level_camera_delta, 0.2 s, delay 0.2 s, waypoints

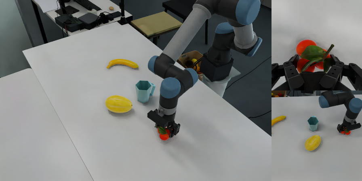R 135 924 683, 1 100 1, -73 0 68, 70. Camera 955, 0 70 72, 100 0 0

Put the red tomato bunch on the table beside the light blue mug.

R493443526499488501460
